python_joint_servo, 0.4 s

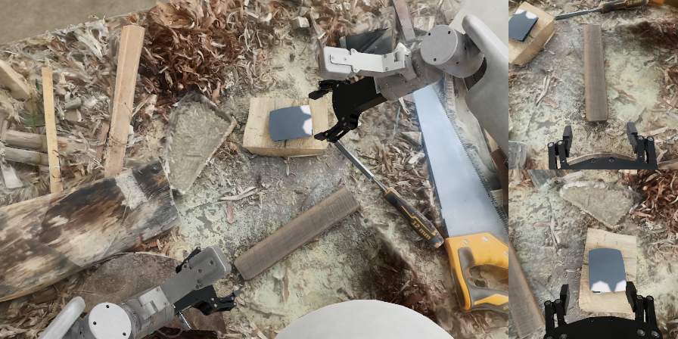R joints 45 40 -53 -70 18 15 68, 476 -124 128, 3 70 -72, 99 -9 -4, 69. L joints 19 65 24 -132 -25 29 -23, 241 98 129, 27 -65 -71, -92 -38 0, 69. Camera 118 67 1164, 26 -5 -96, -20 -98 0
right.servo_j([0.793, 0.702, -0.921, -1.214, 0.312, 0.258, 1.186])
right.gripper.move(0.069)
left.servo_j([0.328, 1.129, 0.424, -2.297, -0.438, 0.510, -0.406])
left.gripper.move(0.069)

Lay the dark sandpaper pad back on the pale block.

right.servo_j([0.788, 0.712, -0.920, -1.226, 0.315, 0.257, 1.186])
right.gripper.move(0.071)
left.gripper.move(0.071)
